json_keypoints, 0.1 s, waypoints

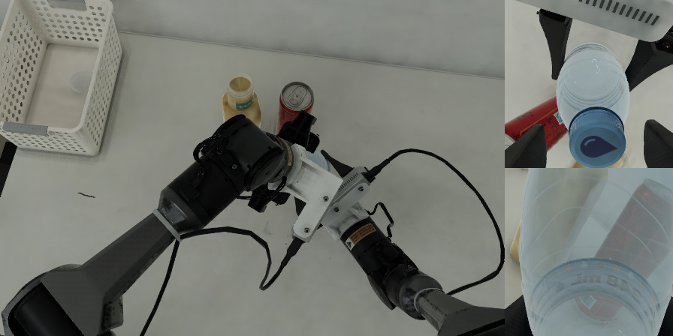R 411 -38 93, 77 60 -22, 63 -65 42, 64. L 378 -6 199, 33 -26 -91, -82 39 -41, 54. Camera 89 13 931, 35 5 -93, 15 -99 0
{"right": {"points": [318.4, -110.3, 119.4, 384.4, -10.7, 76.0, 437.0, -65.3, 110.9]}, "left": {"points": [338.2, 25.7, 307.7, 347.4, 8.7, 183.7, 408.2, -19.9, 214.0]}}

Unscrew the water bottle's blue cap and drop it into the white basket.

{"right": {"points": [319.2, -110.8, 118.6, 398.0, -24.5, 83.8, 424.9, -52.5, 101.7]}, "left": {"points": [337.3, 26.5, 307.3, 369.1, -1.9, 194.7, 385.6, -9.6, 203.1]}}
